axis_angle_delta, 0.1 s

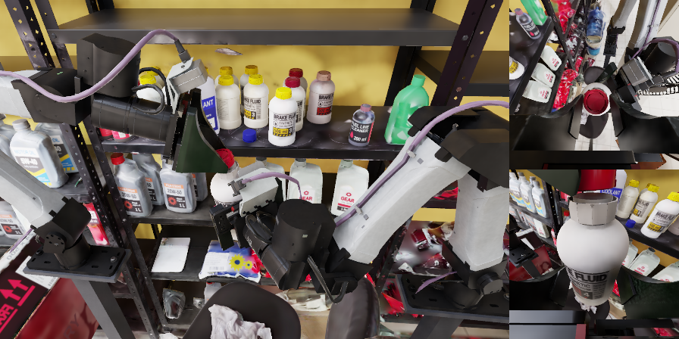R 37 38 66, 81 58 4, 57 -81 14, 74. L 31 58 180, 17 -93 -31, -98 -19 2, 47. Camera -381 -48 460, 80 10 -59, 12 -99 -1

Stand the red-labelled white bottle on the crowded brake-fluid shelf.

right position: 0.0 0.0 0.0; rotation: 0.75 0.47 0.46 0.1; gripper: 3.3
left position: 0.0 -0.8 -0.9; rotation: -0.64 -0.77 0.04 1.7; gripper: 4.1
